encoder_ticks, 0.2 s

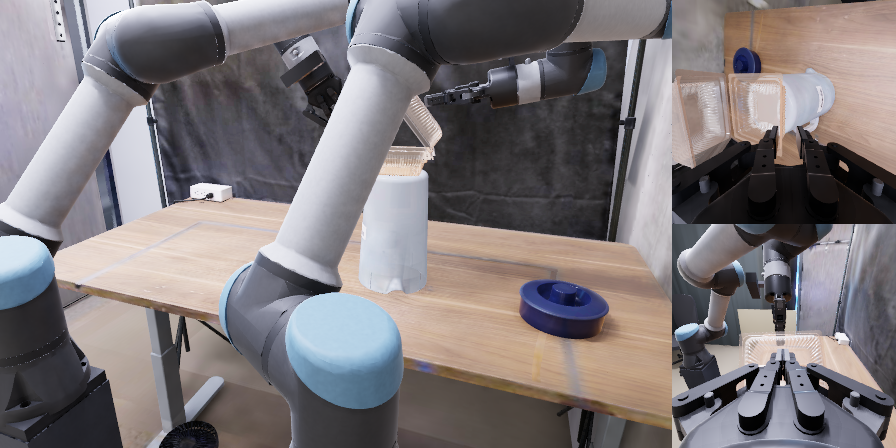R joints -212 -59 57 -16 -39 194, 591 -236 413, -9 98 -20, 100 9 0, 1. L joints -212 -52 39 79 -246 -47, 566 -57 354, 10 -55 -83, -15 82 -56, 22. Camera -367 -376 486, 88 33 -34, 35 -94 0
-367,1374,2695,1864,1606,4261,1,-360,1456,2489,2947,-746,1514,22

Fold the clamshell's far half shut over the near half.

-358,1359,2717,1838,1611,4282,0,-349,1449,2486,2964,-740,1524,26
